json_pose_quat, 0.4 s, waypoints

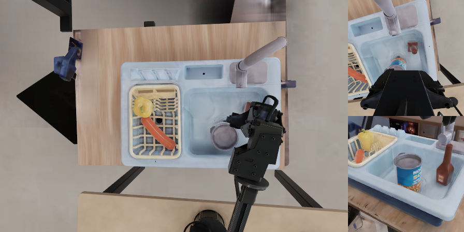R 310 -85 176, 1 1 -100, -25 -97 -1, 42. Camera 349 -6 739, -4 13 -99, -2 -99 -13
{"arm": {"position": [0.310, -0.085, 0.176], "rotation": [0.006, -0.992, 0.125, -0.006], "gripper": 0.042}}

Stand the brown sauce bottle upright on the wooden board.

{"arm": {"position": [0.338, -0.113, 0.132], "rotation": [-0.002, -0.989, 0.146, 0.000], "gripper": 0.038}}
